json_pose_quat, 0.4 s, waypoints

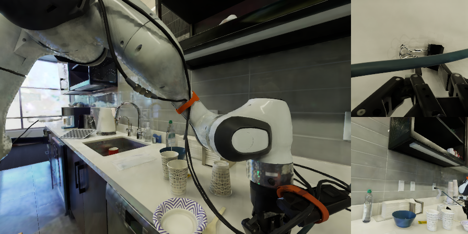R 475 -418 13, -3 -7 -100, -89 46 0, 26. Camera 118 -462 346, 73 68 -8, 68 -73 0
{"arm": {"position": [0.475, -0.418, 0.013], "rotation": [0.031, 0.521, -0.852, 0.020], "gripper": 0.026}}

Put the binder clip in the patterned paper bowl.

{"arm": {"position": [0.480, -0.403, 0.024], "rotation": [0.031, 0.522, -0.852, 0.019], "gripper": 0.000}}
